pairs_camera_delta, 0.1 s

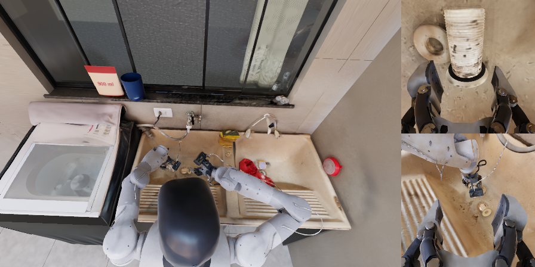R -41 175 1016, -78 -21 58, 57 -63 54, 77. L -269 252 1396, 3 48 88, -46 79 -41, 74. Camera 1292, 3 -63 -78

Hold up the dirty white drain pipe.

R: grip=-1 | L: position x=+0 y=+4 z=+5 rotation rx=+0.0 ry=+0.1 rz=+0.3 grip=-4
